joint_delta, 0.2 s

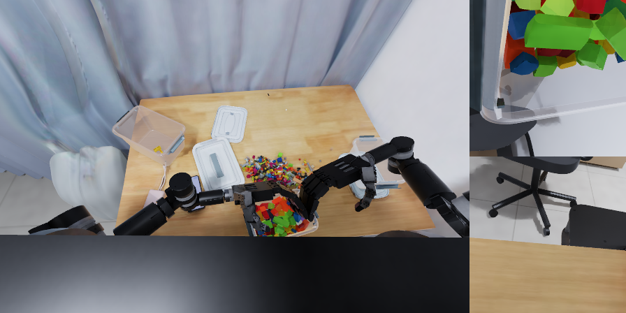R joints 143 -62 -144 -26 128 111 -78, 323 -388 186, -97 24 10, 7 60 -80, 114, tips -36 85 168, 52 206 224, 46 232 198, 42 246 163. L joints 54 96 143 54 56 36 50, 263 -127 179, -69 -62 38, -24 69 69, 113, tips -31 -93 164, 41 -213 209, 33 -236 182, 27 -252 150. Torso joints 18. Base. Camera 114 1 904, 50 1 -86, 1 -100 0

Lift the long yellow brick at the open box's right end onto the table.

R499504502484496492512501t500500500i500499500m500499499r500500500 L500501500498499500501501t500500500i500500500m500500500r500500500 B500500500
